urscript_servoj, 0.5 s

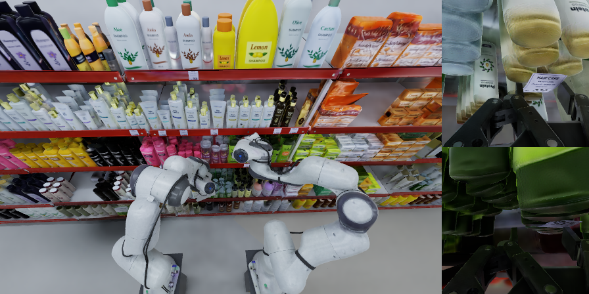R joints 94 -50 -69 -136 -113 114 96, 629 -236 506, 82 -31 -48, 36 93 2, 55. L joints -31 27 8 -131 98 150 -139, 536 129 145, 58 33 -75, -40 91 9, 45. Camera -129 -18 1276, 66 -4 -75, -4 -100 1
servoj([1.6365, -0.8646, -1.2097, -2.3667, -1.9754, 1.9958, 1.6778]) # right
rq_move(97) # right
servoj([-0.5363, 0.4662, 0.1392, -2.2833, 1.7026, 2.6211, -2.4188]) # left
rq_move(125) # left

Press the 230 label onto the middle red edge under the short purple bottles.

servoj([1.6686, -0.8273, -1.2006, -2.3308, -1.9022, 1.9539, 1.7214]) # right
rq_move(174) # left
